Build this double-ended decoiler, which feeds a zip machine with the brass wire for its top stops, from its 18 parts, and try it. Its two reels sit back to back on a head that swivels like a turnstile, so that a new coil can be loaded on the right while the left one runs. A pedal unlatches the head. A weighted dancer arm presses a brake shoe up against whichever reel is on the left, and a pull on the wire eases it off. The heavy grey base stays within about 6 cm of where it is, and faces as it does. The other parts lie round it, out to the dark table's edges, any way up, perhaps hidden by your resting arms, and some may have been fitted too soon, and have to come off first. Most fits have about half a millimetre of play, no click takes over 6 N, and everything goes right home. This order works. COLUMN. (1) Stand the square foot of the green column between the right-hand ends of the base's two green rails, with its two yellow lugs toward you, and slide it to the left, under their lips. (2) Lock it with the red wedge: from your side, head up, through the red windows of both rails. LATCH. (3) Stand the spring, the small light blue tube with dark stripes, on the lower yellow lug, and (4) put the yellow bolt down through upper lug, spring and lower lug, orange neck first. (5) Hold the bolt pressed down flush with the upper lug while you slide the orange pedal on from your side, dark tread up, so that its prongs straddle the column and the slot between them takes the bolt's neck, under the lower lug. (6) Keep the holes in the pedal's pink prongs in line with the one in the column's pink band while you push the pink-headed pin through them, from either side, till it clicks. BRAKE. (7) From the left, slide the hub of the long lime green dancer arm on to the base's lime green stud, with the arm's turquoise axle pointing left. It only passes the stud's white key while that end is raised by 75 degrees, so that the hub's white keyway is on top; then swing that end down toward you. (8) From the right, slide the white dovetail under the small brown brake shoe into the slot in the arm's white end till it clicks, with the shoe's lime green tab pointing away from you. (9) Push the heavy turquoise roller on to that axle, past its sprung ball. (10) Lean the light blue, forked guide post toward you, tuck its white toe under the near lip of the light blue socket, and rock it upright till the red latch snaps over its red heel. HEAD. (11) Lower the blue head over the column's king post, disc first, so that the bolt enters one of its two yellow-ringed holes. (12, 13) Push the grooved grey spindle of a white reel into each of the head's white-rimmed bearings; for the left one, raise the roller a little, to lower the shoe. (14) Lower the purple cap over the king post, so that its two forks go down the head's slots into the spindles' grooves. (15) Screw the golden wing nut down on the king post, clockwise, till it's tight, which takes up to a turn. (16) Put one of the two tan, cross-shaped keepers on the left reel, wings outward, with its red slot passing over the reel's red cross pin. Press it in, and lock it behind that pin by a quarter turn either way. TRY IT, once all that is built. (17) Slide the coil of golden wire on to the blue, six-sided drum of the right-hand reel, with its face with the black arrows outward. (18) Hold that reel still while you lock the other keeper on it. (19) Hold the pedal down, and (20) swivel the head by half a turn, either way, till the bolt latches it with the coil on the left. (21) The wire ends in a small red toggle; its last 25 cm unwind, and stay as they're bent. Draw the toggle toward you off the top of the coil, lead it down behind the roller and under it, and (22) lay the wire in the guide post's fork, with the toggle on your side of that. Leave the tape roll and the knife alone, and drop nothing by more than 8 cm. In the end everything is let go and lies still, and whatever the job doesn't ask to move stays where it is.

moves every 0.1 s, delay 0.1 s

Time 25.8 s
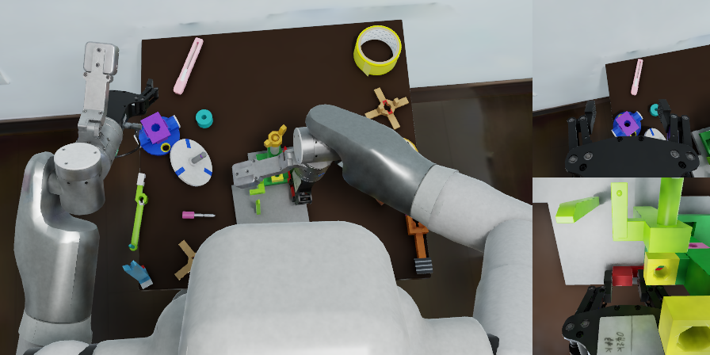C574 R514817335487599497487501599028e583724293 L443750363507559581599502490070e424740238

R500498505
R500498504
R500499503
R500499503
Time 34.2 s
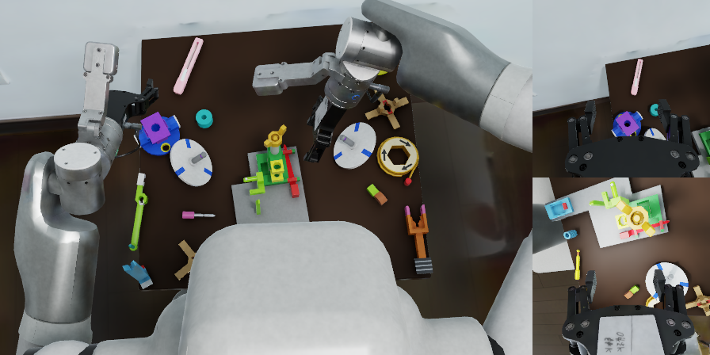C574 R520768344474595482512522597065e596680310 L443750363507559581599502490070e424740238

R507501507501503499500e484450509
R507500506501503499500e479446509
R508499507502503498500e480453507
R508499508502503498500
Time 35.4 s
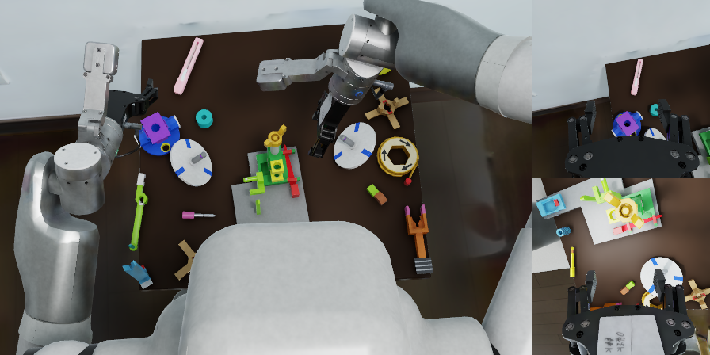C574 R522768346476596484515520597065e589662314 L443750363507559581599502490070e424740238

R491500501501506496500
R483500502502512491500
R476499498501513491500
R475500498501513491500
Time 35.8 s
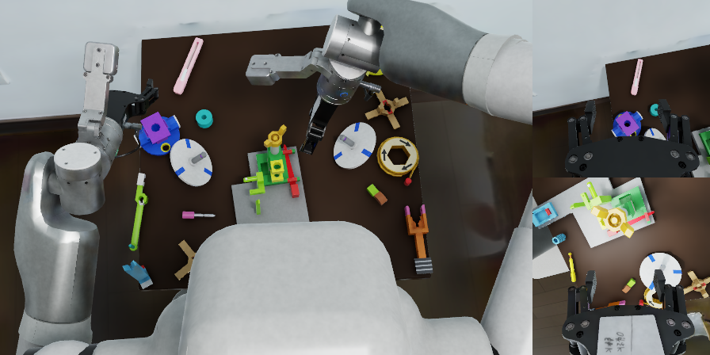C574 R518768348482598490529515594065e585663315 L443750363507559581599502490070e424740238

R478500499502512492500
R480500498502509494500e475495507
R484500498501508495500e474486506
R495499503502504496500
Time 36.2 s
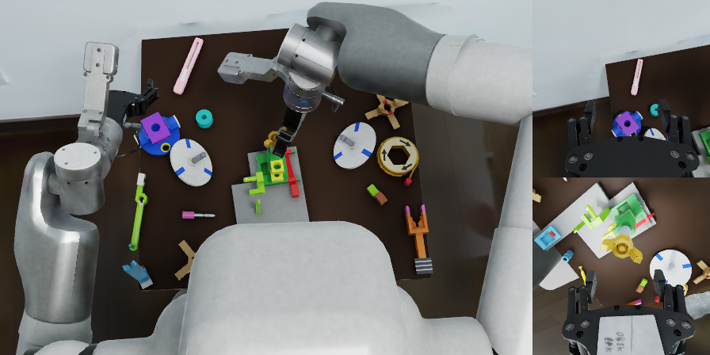C574 R509768347491599494546509588065e577665318 L443750363507559581599502490070e424740238

R496500502502503497500
R495500501502505497500e481485501
R492499500501504497500e477482501
R496498504502504496500
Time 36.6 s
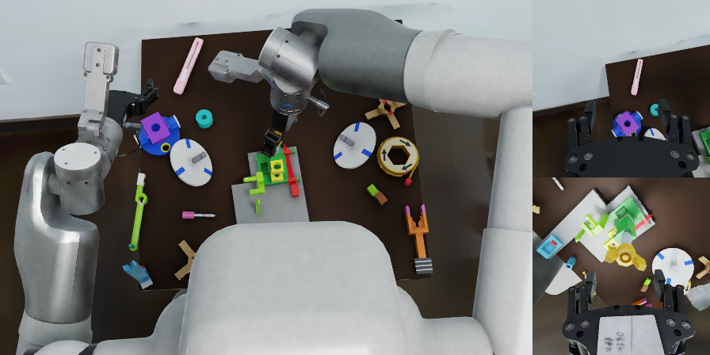C574 R506768347495600497553505585065e570661319 L443750363507559581599502490070e424740238

R495500502502505496500
R494500501502504497500
R496500501
hold
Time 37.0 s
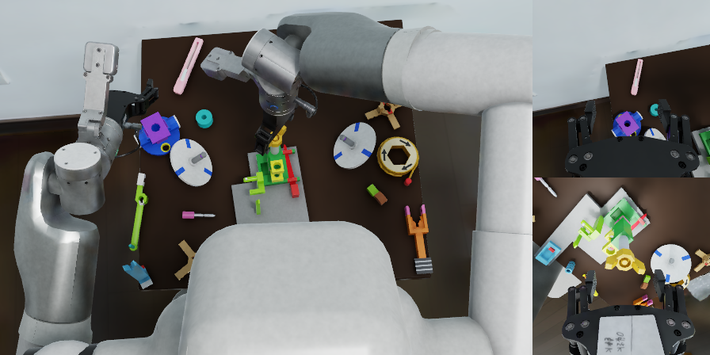C574 R504767348500600500558500582065e564658319 L443750363507559581599502490070e424740238

hold
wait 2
R501506500500506500500
R501511500499510500500
R501510498499507499500
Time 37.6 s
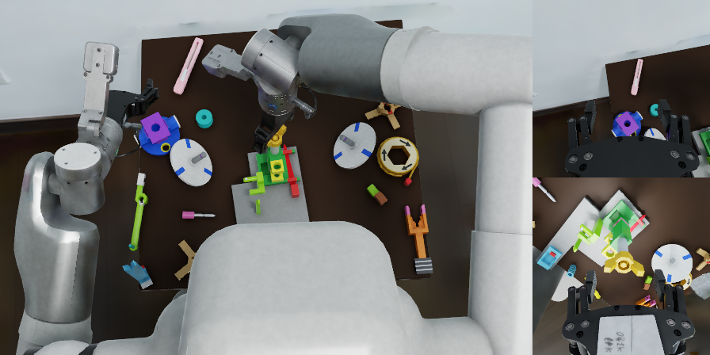C574 R504769348499600500562500578065e563658319 L443750363507559581599502490070e424740238

R500508498499505499500
R499508498500505500500e506514502
R501509499500506500500e509517502
R498508495498505501500
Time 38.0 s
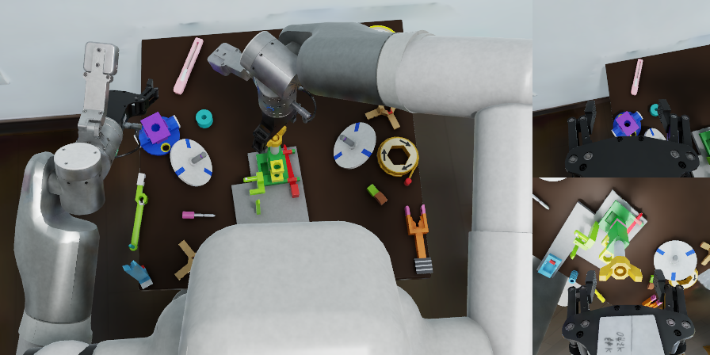C574 R505772349501600501569499572065e563661319 L443750363507559581599502490070e424740238

R498507498499503501500
R499508499500503501500
R499506498
R500504498499501500469e504510501
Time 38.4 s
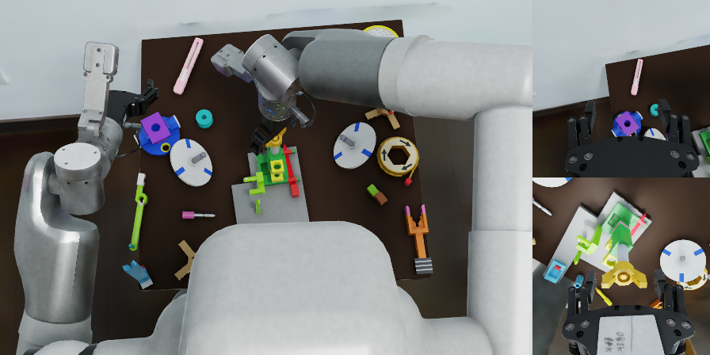C574 R504774348500600500573500569065e564665320 L443750363507559581599502490070e424740238

R500502499499500500469e505509500
R499502497499500501479
R500501498500500500487
R500501498500500500487
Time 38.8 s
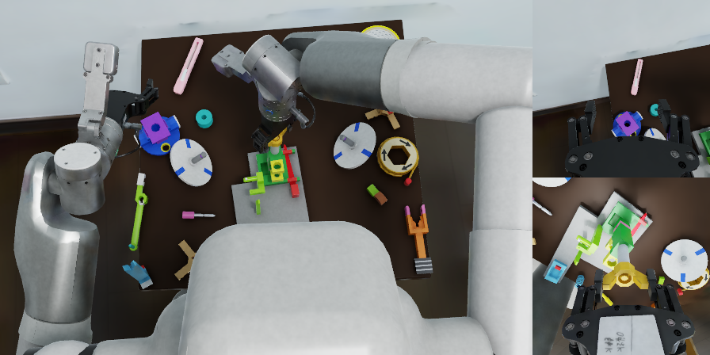C574 R504775348500600500573500569048e565666320 L443750363507559581599502490070e424740238

R500501499499500500487
hold
hold
hold
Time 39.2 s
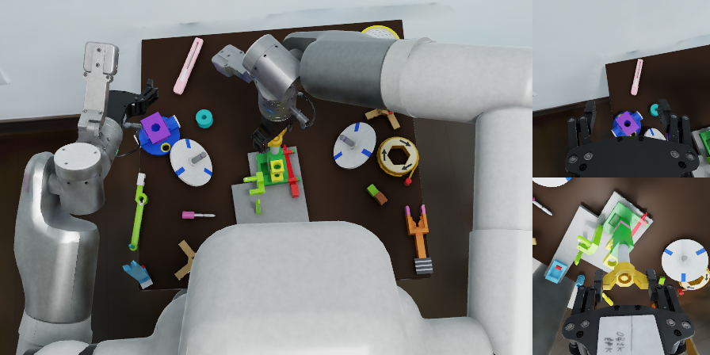C574 R504775348500600500573501568048e565667320 L443750363507559581599502490070e424740238

hold
R500501499500493500490
R500500499500486500490
R500500498499473500490
R500500499499461500490
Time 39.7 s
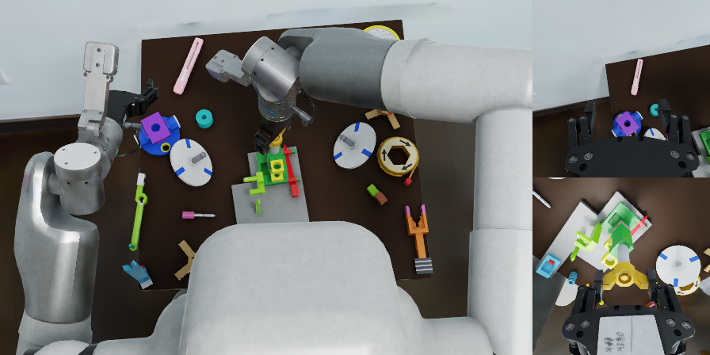C574 R504775348500600500561500580048e565667320 L443750363507559581599502490070e424740238

R500500498499455500490e488482499
R501500497499450499490e481472499
R503497498500445498490e481471498
R505495498500445498490e486476497
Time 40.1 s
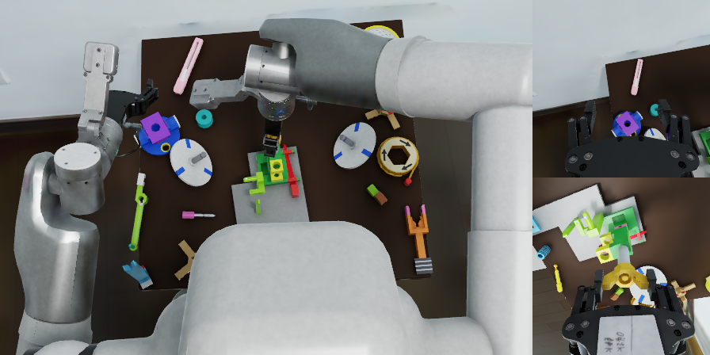C574 R503774348499600500509501600048e563663320 L443750363507559581599502490070e424740238

R505495500500451498490
R503497501501457499490
R502499502501458500490
R502501502501458499490e504505501
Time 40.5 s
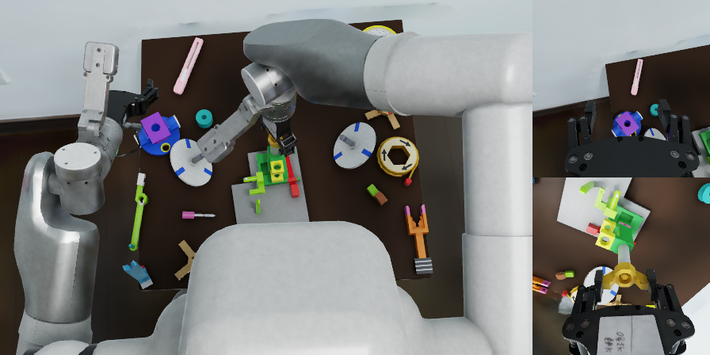C574 R504774347499600499433500574048e558657319 L443750363507559581599502490070e424740238

R501502502501458499490e507510502
R499504500499459501490
R501503500499459500490
R502500500500459499490e504505501
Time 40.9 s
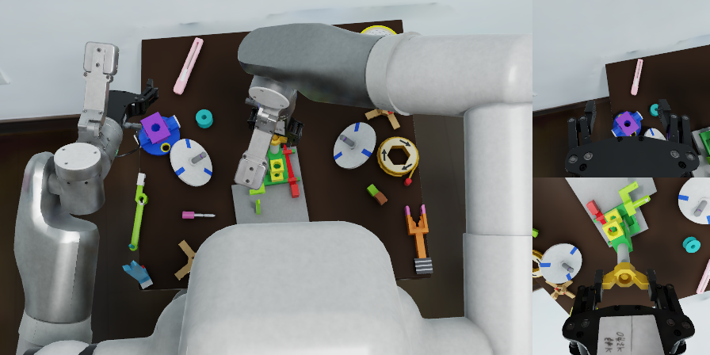C574 R504774348500600500403500526048e559658319 L443750363507559581599502490070e424740238

R501497500500458500490e509508501
R500497499499459501490
R499499501500459501490
R499501501500459500490e509515502
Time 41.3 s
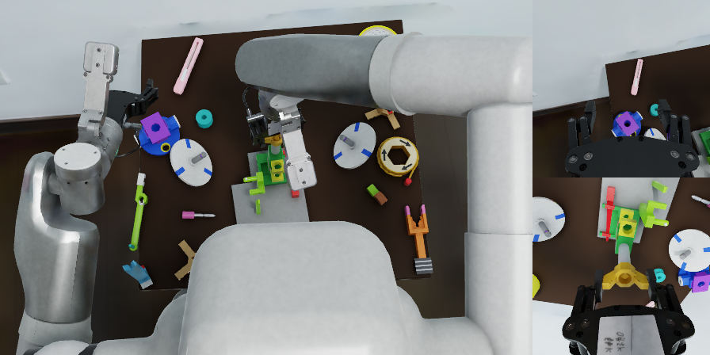C574 R505774348500600500408500462048e560659319 L443750363507559581599502490070e424740238

R498503501500459500490e512521503
R497505501499459502490
R499503499499459501490
R500501499500456501490
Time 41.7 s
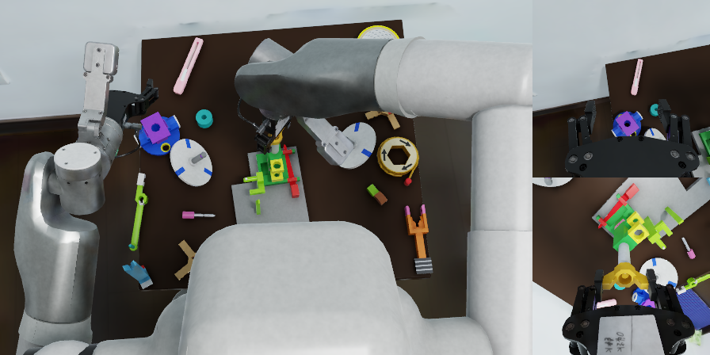C574 R505773348500600500446500416048e563663320 L443750363507559581599502490070e424740238

R500498499500451500490e487480498
R500495499500448500490e483472496
R501492499501447499490e483473495
R502492500501452499490
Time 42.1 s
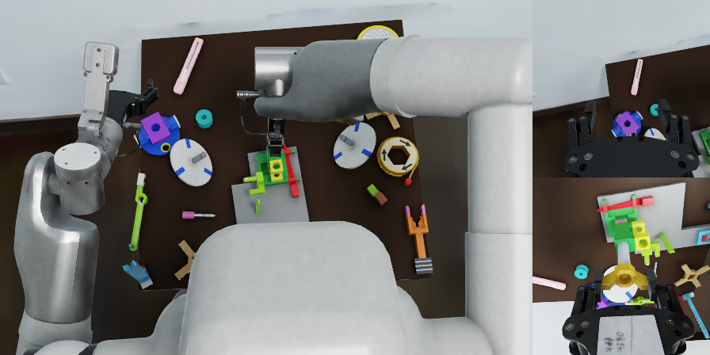C574 R504773348499600500509500400048e560659319 L443750363507559581599502490070e424740238

R501495501500475499490
R501500502500495499490
R499502502
R499503501
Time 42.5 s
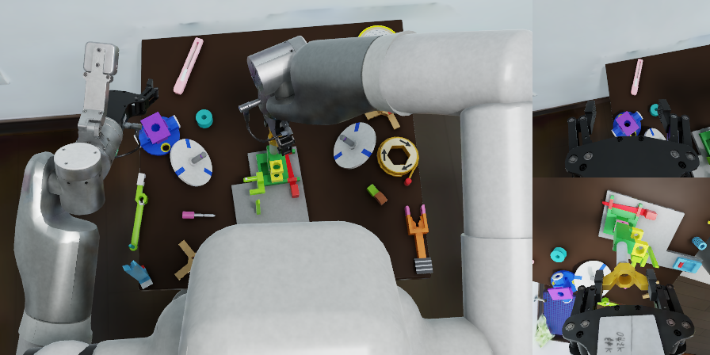C574 R505772348500600499539499408048e557654318 L443750363507559581599502490070e424740238

R500500500
R500500500
hold
hold
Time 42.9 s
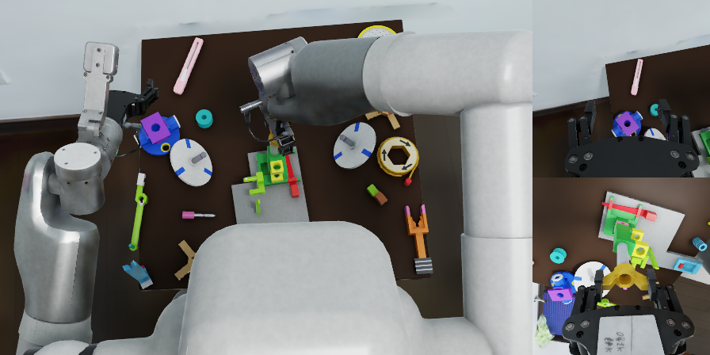C574 R505772348500600499539499408048e557654318 L443750363507559581599502490070e424740238

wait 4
R500497501
R500494501
R499492501
R499492500e513507502
R499495500e513509502
R497500497
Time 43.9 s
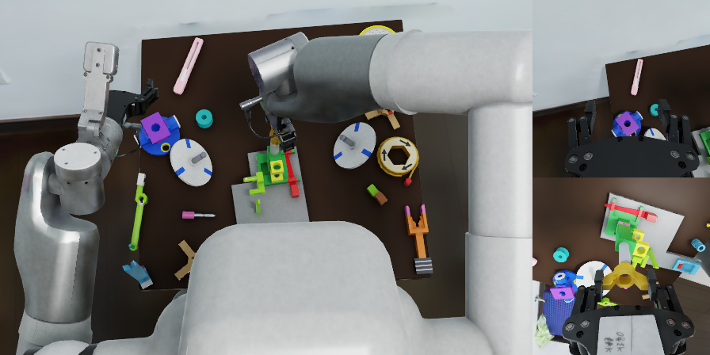C574 R505769348501600500540500408048e559654318 L443750363507559581599502490070e424740238

R498500498
hold
hold
R506497495500509499490
R513494490499517499490
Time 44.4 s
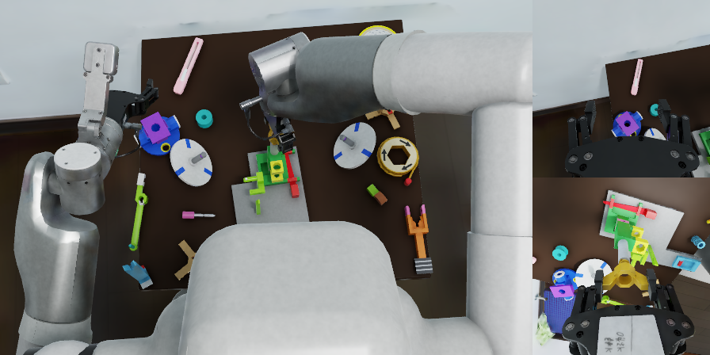C574 R506769348500600500537500407048e561656318 L443750363507559581599502490070e424740238

R515502488499519500490
R515510489500519500490e526518500
R514518486499519500490e524525501
R511521486498519501490
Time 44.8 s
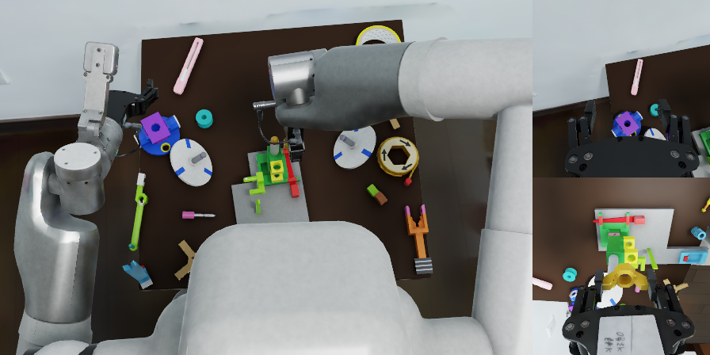C574 R512771344501600500510500400048e570660318 L443750363507559581599502490070e424740238

R511522488498519501490
R511522488499519500490
R511522487499519500490e509515499
R510523487498519500490e504508499
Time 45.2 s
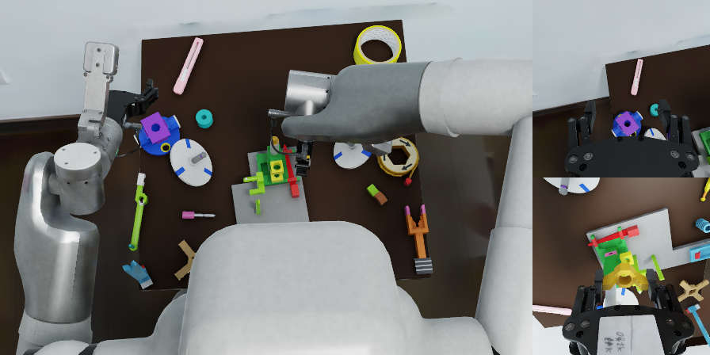C574 R517780340501600498481498402048e578671318 L443750363507559581599502490070e424740238

R514522493499519498490
R513523492499519499490
R512523490499519500490e505510498
R511522490499520500490e502506499
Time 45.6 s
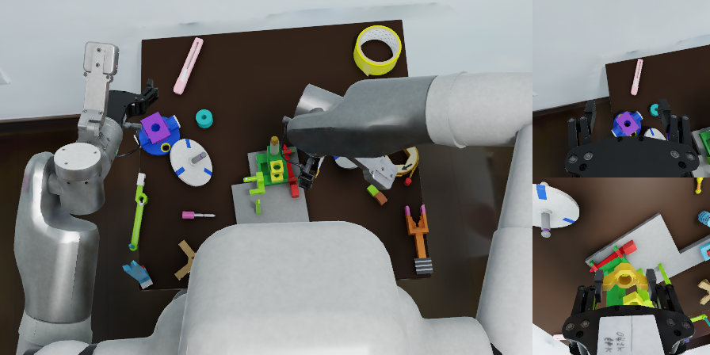C574 R522789336500600497453497412048e581676317 L443750363507559581599502490070e424740238

R514522493500519498490
R513523492499519498490
R513524490499519498490
R513523491500519499490
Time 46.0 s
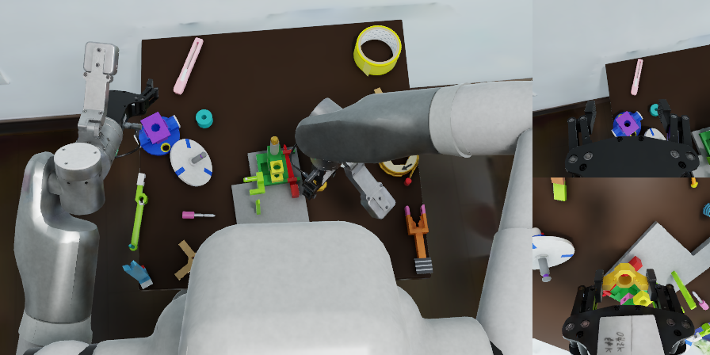C574 R526798333501600496430498429048e582680316 L443750363507559581599502490070e424740238

R513523489499519499490
R514523489499520498490
R513521491499518499490
R511518492499515499490
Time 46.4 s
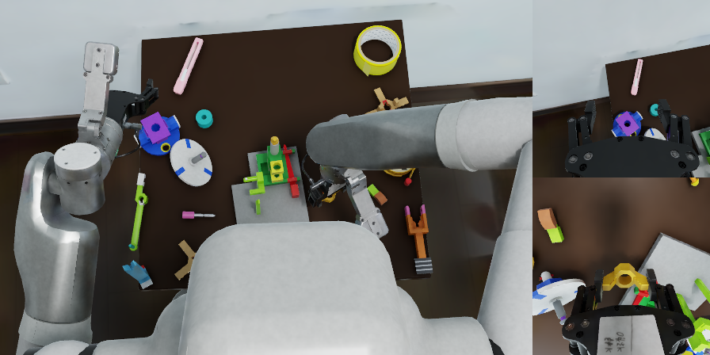C574 R531806329501600495413499451048e585687314 L443750363507559581599502490070e424740238

R509514494499512499490
R504508496499506500490
R504506498500506499490
R504506498500507499490
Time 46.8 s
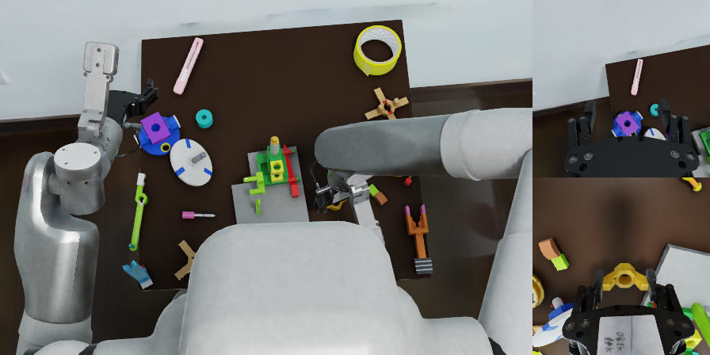C574 R534811327501600494407499464048e587690313 L443750363507559581599502490070e424740238

R504507497500506500490
R504507498500506500490
R504506497500506499490
R504506497500506499490
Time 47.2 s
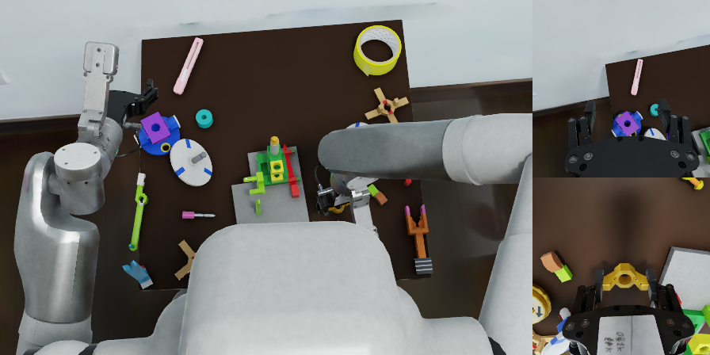C574 R536814326501600494404500474048e588692312 L443750363507559581599502490070e424740238

R503505497500505500490
R502503499
hold
hold
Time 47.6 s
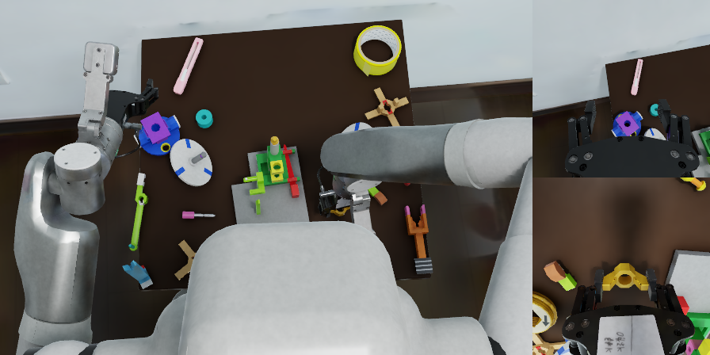C574 R536815325501600494403500478048e589694311 L443750363507559581599502490070e424740238

hold
R501503501
R501506500499499500490
R500506500
R500506500
R501507499
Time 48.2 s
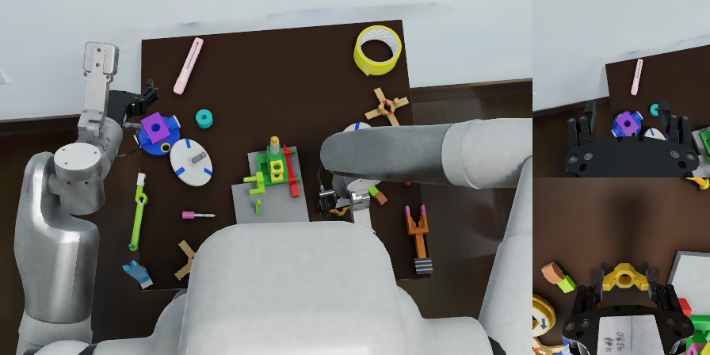C574 R536817326501600494403500477048e588695311 L443750363507559581599502490070e424740238

R501506498
R501506498
R501506499499499499490
R501506499
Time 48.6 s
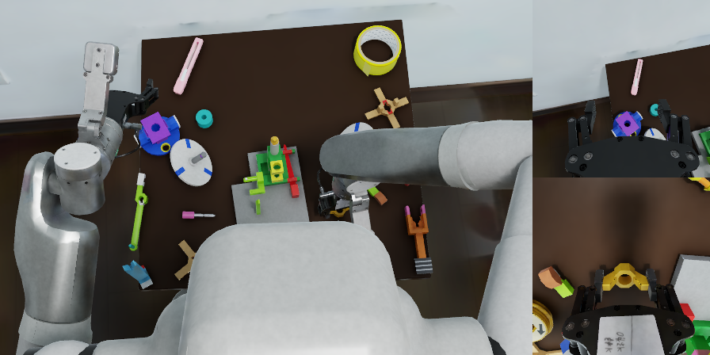C574 R537819325501600493403500477048e587696311 L443750363507559581599502490070e424740238

R500505500
R500503499
R500500500
hold
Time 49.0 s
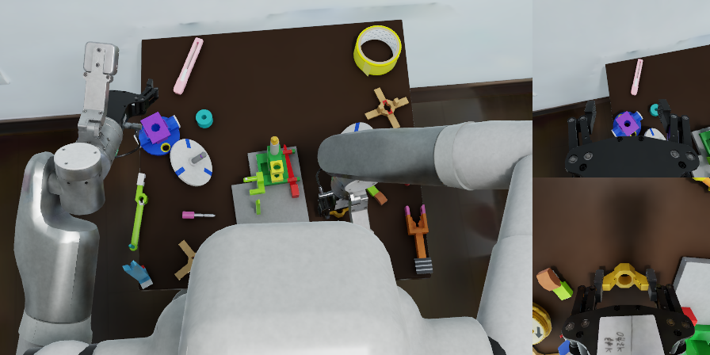C574 R537820326502600493403500477048e586697311 L443750363507559581599502490070e424740238

R500499500
R500498500
hold
hold
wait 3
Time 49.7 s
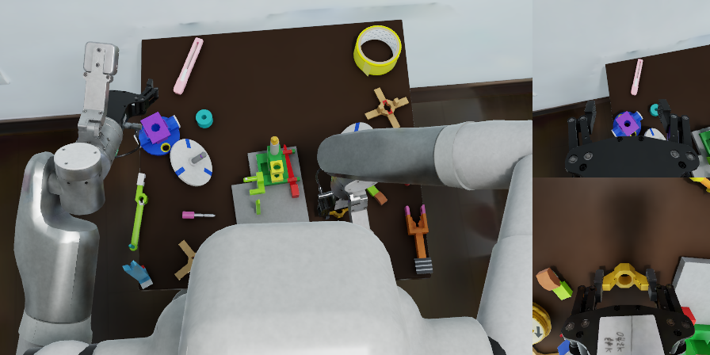C574 R536820325502600493403500476048e586696311 L443750363507559581599502490070e424740238

hold
hold
R501500500500500500514
R501500500500500500513
R500500500500500500510
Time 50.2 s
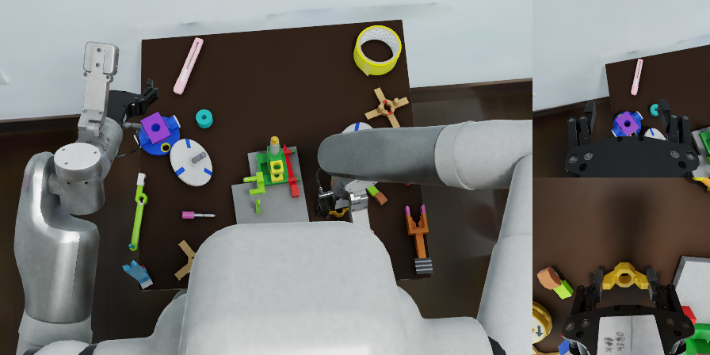C574 R537820326502600493403500477053e586696311 L443750363507559581599502490070e424740238

hold
hold
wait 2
R500486501
R499471502
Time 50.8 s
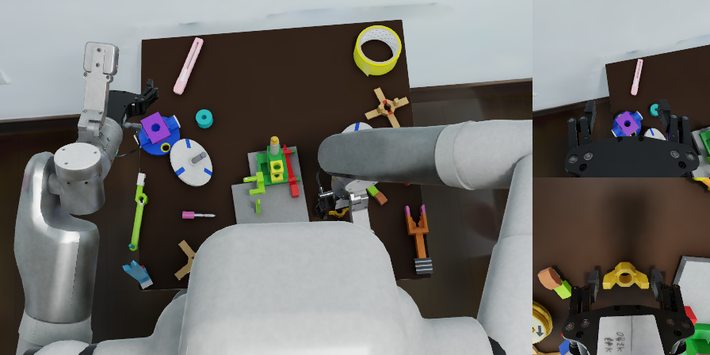C574 R537818325502600492403500476059e588695311 L443750363507559581599502490070e424740238

R497471502502507502476
R494478499504513504476
R495490493504516505484
R494497492504518505500
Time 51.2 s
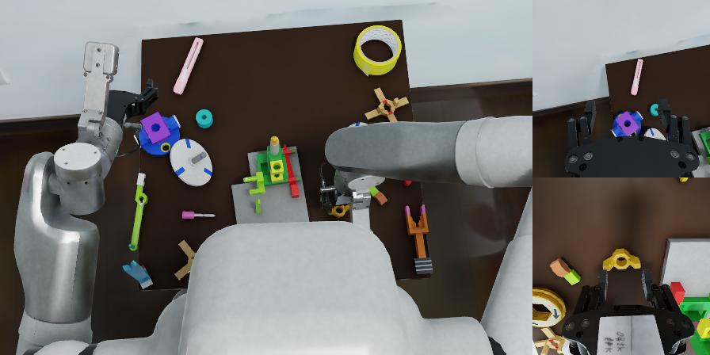C574 R536810325498600496401498489038e593691310 L443750363507559581599502490070e424740238

R495502489503519505500
R494502487502518506500
R494502488502518507500
R494502488502518507500
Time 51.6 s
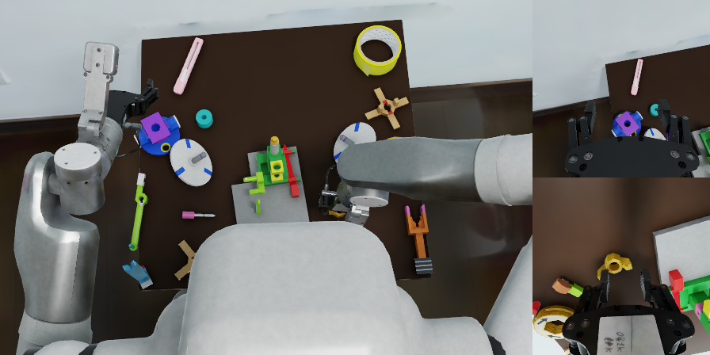C574 R533810322490599503402489516036e599693305 L443750363507559581599502490070e424740238

R494503488501518507500
R494503488501518507500
R495502488500518508500
R495502487500518508500
